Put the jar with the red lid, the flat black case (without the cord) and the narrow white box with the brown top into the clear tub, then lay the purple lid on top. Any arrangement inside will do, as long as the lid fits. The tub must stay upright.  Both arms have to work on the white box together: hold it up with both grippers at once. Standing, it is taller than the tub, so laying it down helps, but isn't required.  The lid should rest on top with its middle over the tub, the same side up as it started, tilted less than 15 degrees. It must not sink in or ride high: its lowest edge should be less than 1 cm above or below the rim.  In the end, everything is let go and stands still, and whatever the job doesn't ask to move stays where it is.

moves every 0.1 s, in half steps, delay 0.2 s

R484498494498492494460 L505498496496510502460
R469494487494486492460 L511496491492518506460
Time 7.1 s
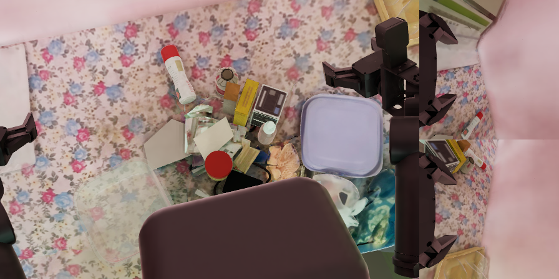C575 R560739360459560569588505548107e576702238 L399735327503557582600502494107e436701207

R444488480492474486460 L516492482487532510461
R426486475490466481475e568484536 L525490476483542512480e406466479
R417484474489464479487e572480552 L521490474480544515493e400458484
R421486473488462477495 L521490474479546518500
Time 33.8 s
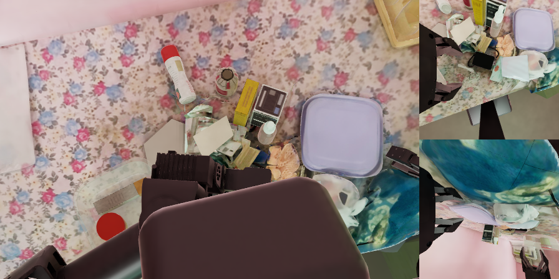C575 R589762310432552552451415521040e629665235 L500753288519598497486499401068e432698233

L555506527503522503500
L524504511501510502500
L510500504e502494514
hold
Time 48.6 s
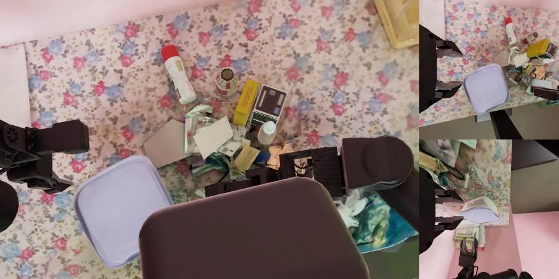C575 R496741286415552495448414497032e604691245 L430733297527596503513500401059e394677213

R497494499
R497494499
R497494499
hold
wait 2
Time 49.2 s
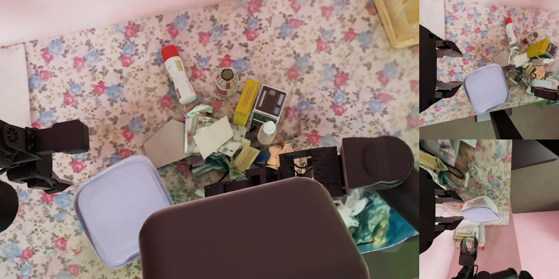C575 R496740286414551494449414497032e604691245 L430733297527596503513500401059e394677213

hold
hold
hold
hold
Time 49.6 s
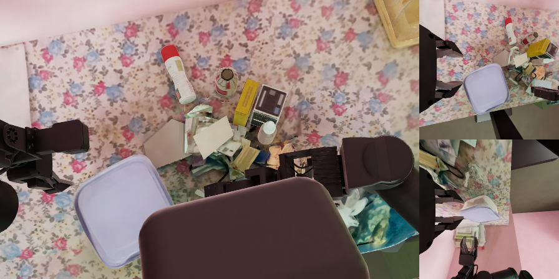C575 R496740286414551494449414497032e604691245 L430733297527596503513500401059e394677213

hold
hold
hold
hold
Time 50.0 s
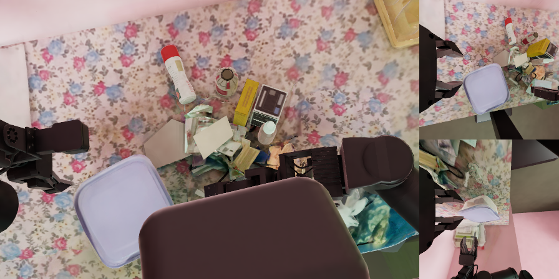C575 R496740286414551494449414497032e604691245 L430733297527596503513500401059e394677213

hold
hold
hold
hold
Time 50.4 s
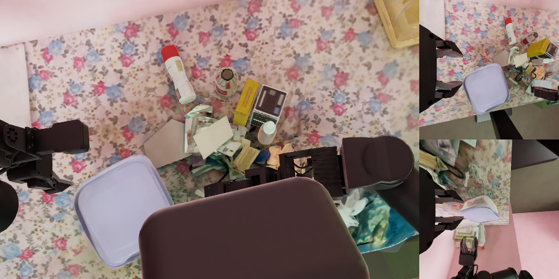C575 R496740286414551494449414497032e604691245 L430733297527596503513500401059e394677213

done
